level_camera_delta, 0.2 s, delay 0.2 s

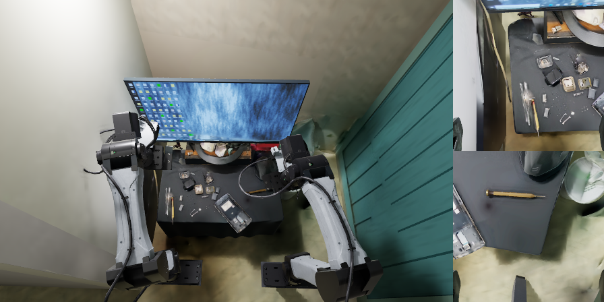R 199 748 342, -3 96 28, 96 -5 27, 98. L -211 660 384, 1 87 49, 100 0 -3, 98. Camera 982, 2 85 53, 100 -2 0

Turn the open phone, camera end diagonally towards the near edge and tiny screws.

R449547493491488496500
